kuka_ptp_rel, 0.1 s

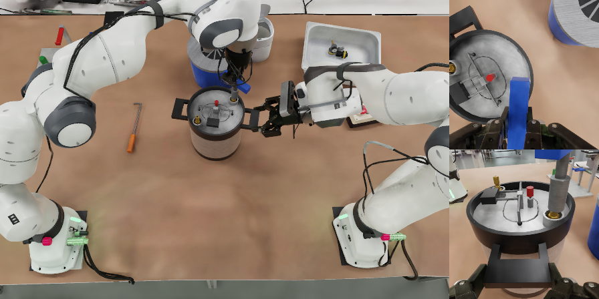R joints 41 -11 -3 -157 110 142 -141, 321 -153 190, 13 84 -53, 99 -16 0, 77. L joints -50 37 -15 -61 9 96 -116, 388 -87 319, 0 0 -100, 81 -58 0, 24. Camera -288 -23 1250, 42 -2 -91, -2 -100 2

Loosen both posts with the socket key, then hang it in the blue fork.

R: GRIP(37.6)
L: PTP_REL {A1 0.06, A2 -0.55, A3 -0.19, A4 0.82, A5 -0.05, A6 -1.48, A7 1.27}
L: GRIP(0.0)
